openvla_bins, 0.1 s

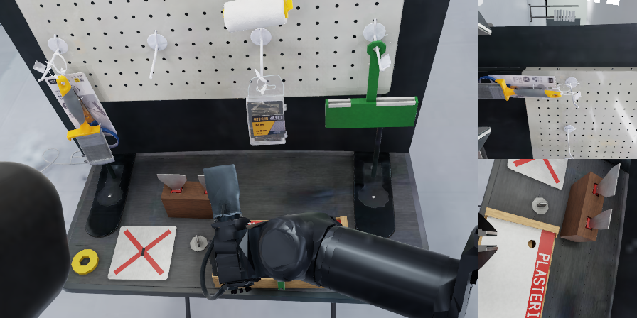R -5 163 849, 0 17 99, 99 -17 3, 9. L -441 47 807, 53 -73 43, 83 36 -43, 91. Camera 883, -12 -63 -76

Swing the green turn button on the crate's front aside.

133 133 128 124 130 129 6 128 128 128 128 128 128 217
